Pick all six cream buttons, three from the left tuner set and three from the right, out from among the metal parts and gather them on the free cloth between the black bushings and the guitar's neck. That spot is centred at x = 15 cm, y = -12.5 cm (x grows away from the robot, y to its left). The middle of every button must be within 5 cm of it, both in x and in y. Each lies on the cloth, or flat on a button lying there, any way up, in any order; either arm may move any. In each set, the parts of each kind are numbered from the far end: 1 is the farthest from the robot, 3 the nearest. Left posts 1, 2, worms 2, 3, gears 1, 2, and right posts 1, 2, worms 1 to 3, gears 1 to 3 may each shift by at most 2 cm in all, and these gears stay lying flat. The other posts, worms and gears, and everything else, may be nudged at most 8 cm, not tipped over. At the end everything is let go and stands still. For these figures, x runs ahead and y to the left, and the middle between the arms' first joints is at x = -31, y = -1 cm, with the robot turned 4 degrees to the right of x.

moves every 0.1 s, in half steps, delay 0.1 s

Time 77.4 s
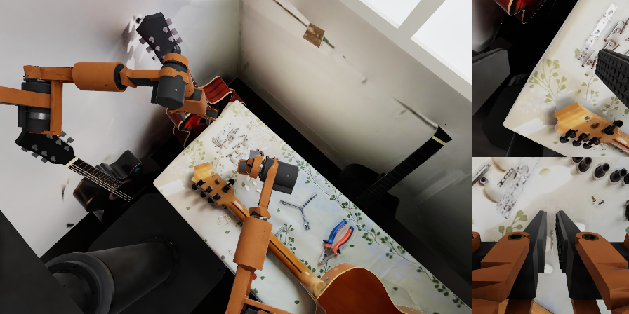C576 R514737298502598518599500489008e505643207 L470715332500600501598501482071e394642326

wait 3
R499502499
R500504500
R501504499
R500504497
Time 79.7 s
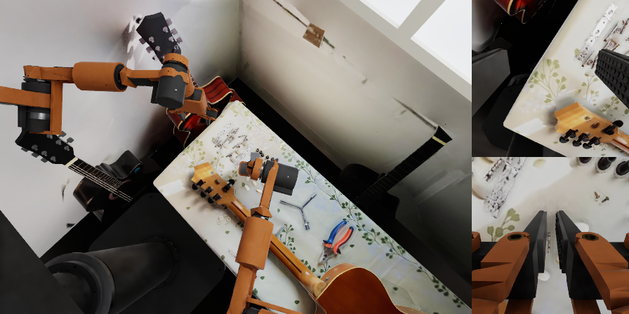C576 R515741298502598518599500488008e506643207 L470715332500600501598501482071e394642326

hold
R500498500
R500496497
hold
R499498499
R500496500
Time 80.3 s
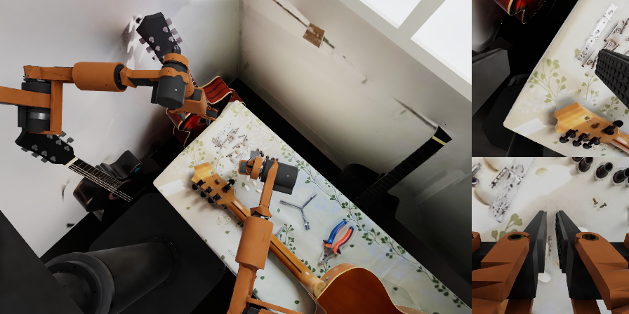C576 R515740299503598519599500489008e506643207 L470715332500600501598501482071e394642326

R500498497
R500500494
R500500494
R500500494
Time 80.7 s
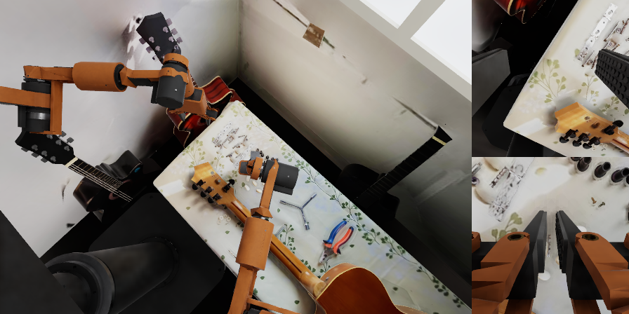C576 R515739299503598519599500489008e506643207 L470715332500600501598501482071e394642326

R500500494
R500500494
R499500496
R500500494
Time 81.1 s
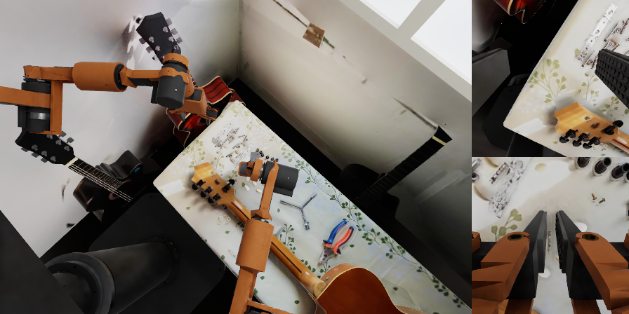C576 R515739298503598519599500489008e506644206 L470715332500600501598501482071e394642326

R500500494
R499500493
R499500493e513502493
R500500494e514500494
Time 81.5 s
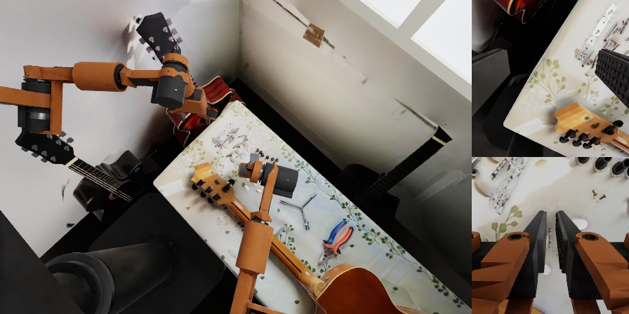C576 R514740297502598519599500488008e506644205 L470715332500600501598501482071e394642326

R503500494
R500500494
R499500496
hold
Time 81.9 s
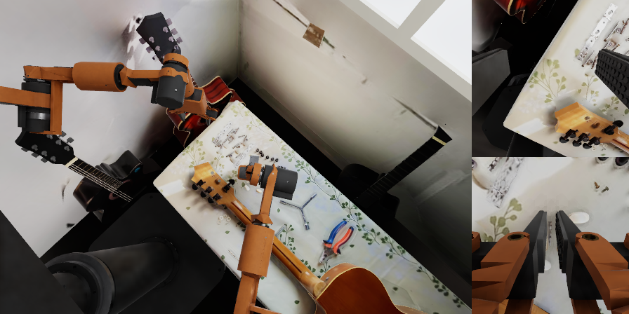C576 R514740295503598519599500489008e508645203 L470715332500600501598501482071e394642326

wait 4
R500500497
R499502496
hold
R499502499
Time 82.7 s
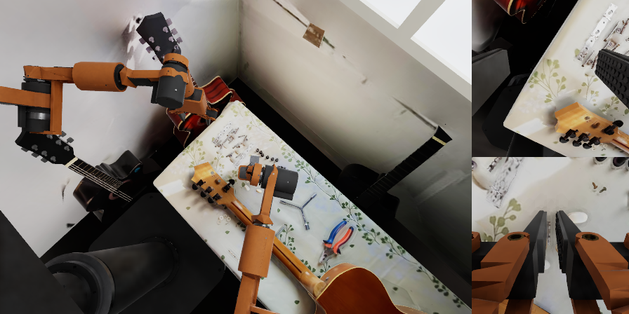C576 R515740295503598519599499489008e508645203 L470715332500600501598501482071e394642326

R499504499
R499504499
R499504501
R500504500
R500504500
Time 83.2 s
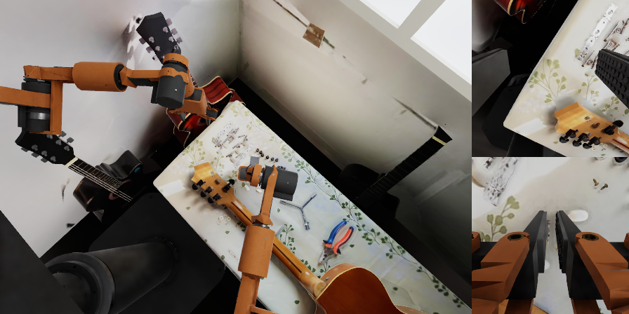C576 R515740295503598519599499488008e508645203 L470715332500600501598501482071e394642326

R500504500
R500500500
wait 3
R500500500500500500495
R500500500500500500495
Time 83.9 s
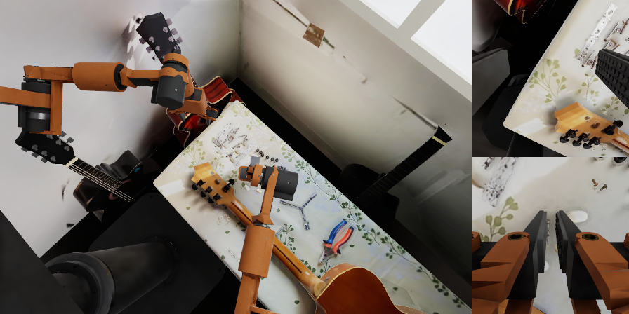C576 R515741295503598519599500488006e508645203 L470715332500600501598501482071e394642326

hold
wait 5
R499496501
R500492503
R501486501
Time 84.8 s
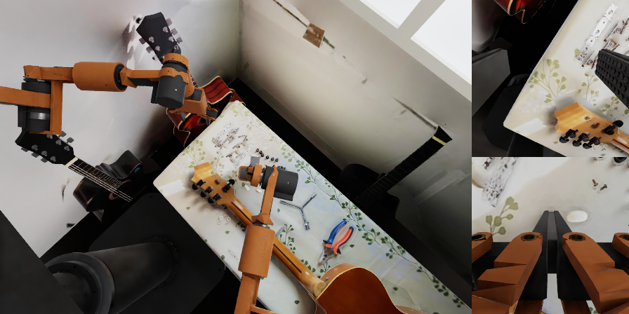C576 R515741295503598519599499488000e508645203 L470715332500600501598501482071e394642326

R501480501
R500468503
R500456503
R501474501
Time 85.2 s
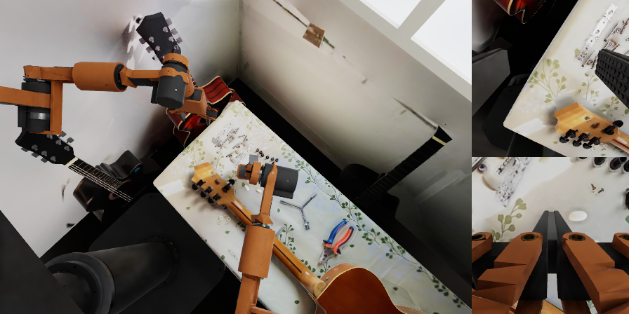C576 R513734295502598519599500489000e509645203 L470715332500600501598501482071e394642326

R503494500
hold
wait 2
R501504501497502500510
R504508504496504501510
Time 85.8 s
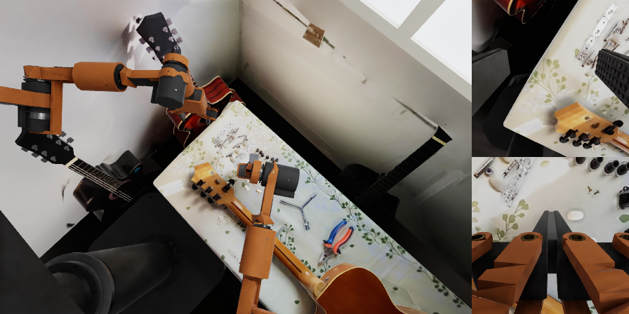C576 R514734295502598518599500488001e509645203 L470715332500600501598501482071e394642326

R506508506496504501508
R504506504494502500500
R501502504
R501502504
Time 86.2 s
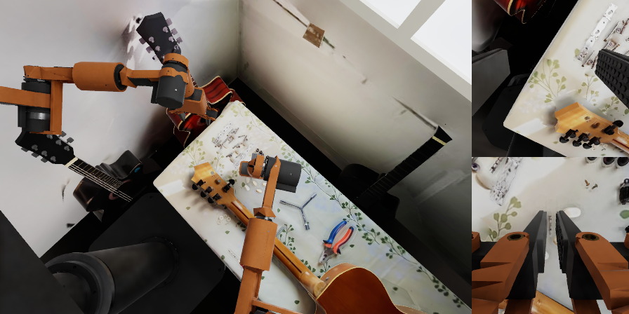C576 R515736295502599514599500486009e509643206 L470715332500600501598501482071e394642326

R501506501
R500506500
R499504501
R499504501
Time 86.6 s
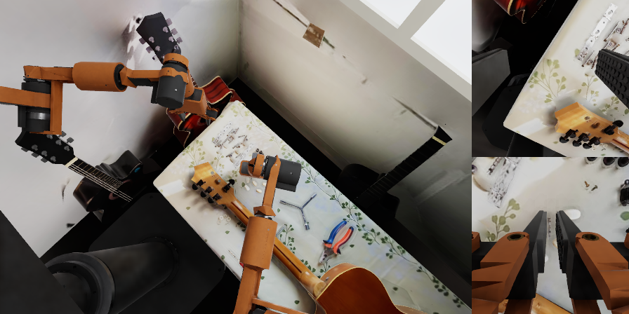C576 R515737295502599514599500485009e509642207 L470715332500600501598501482071e394642326

R499504501
R501502501
R500504500e511498500
R499504501e511496500
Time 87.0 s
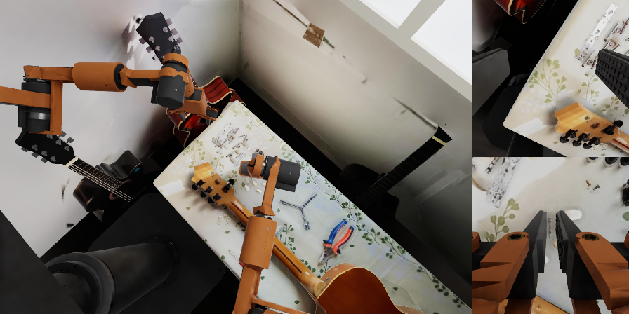C576 R515737295502599514599500486009e508642207 L470715332500600501598501482071e394642326

R500502503
R503504500
R500504500
R499504501
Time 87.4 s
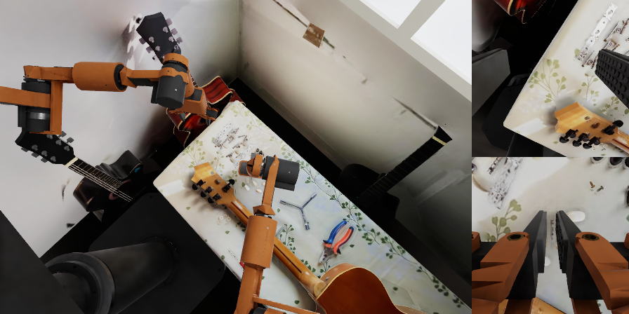C576 R515738295502599514599500486009e509642208 L470715332500600501598501482071e394642326

R499504501
R500504500
hold
hold
